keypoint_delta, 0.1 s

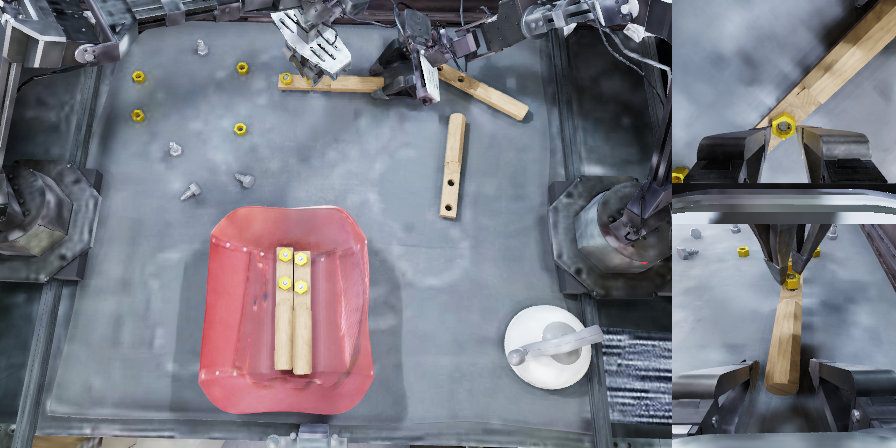R 75 809 527, -85 53 -6, -7 2 100, 40. L -43 792 526, 2 100 2, 68 0 -74, 18. Camera 831, 0 95 30, 100 0 0

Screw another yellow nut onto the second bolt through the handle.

R500500500500501505501501496 L499507500478500505521500488
